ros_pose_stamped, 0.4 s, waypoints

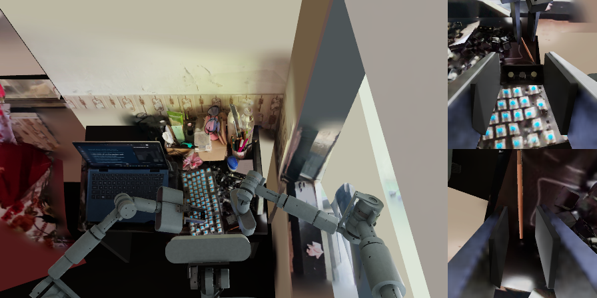R 456 -99 33, 0 0 -100, 94 33 0, 22. L 462 53 124, 0 -81 -59, -100 0 1, 35. Camera 52 -25 1397, 48 -1 -88, -3 -100 0
right_pose: {position: {x: 0.4561, y: -0.0995, z: 0.0333}, orientation: {x: 0.580, y: 0.815, z: -0.001, w: 0.002}}
right_gripper: {position: 0.0223}
left_pose: {position: {x: 0.4617, y: 0.0532, z: 0.1235}, orientation: {x: 0.632, y: -0.628, z: 0.320, w: 0.322}}
left_gripper: {position: 0.0353}

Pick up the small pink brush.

right_pose: {position: {x: 0.4563, y: -0.0996, z: 0.0299}, orientation: {x: 0.580, y: 0.815, z: -0.001, w: 0.002}}
right_gripper: {position: 0.0208}
left_gripper: {position: 0.0283}
